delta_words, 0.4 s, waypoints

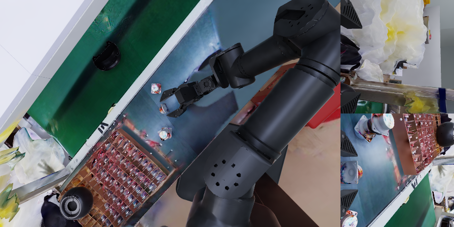R -161 827 8, -74 57 -37, -44 0 90, 61. L -541 613 -570, -86 25 45, 47 2 88, 108. Camera 853, -17 99 -2, 99 17 0

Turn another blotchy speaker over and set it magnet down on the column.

R left 6 down 18 near 4 tipaway 0 open 1
